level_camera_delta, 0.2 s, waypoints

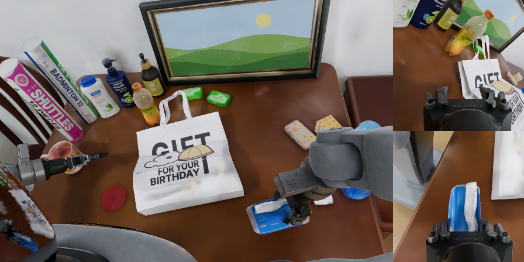R 66 742 246, -30 95 4, -25 -12 96, 55. L -476 765 484, 73 49 48, 67 -65 -35, 67. Camera 870, -16 81 57, 98 20 0

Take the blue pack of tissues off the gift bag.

R525525490502501501460 L520510515492500491499
